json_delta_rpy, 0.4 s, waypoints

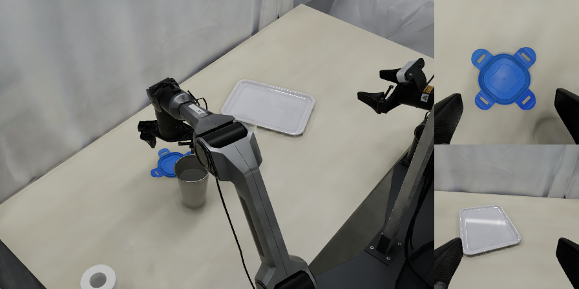R 177 -298 198, 97 0 -26, 2 -100 6, 99. L 478 136 90, 15 -15 -98, -84 -54 -5, 99. Camera -183 667 964, 48 -50 -72, -73 -69 -1

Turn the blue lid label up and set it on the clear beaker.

{"left": {"position": {"x": 12.1, "y": -4.6, "z": -79.8}, "rotation": {"roll": -0.4, "pitch": 4.6, "yaw": -0.5}}}
